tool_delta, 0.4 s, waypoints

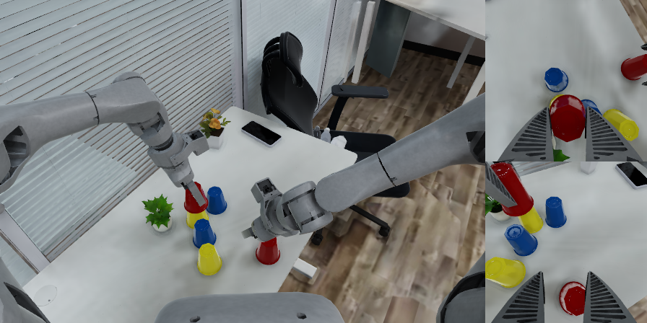R 27 789 528, -24 87 44, 87 0 49, 72. L -148 750 620, 19 97 14, 56 1 -83, 59. Camera 899, -1 71 71, 100 2 0

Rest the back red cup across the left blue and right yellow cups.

R488509493501500500501 L491515511499499498497
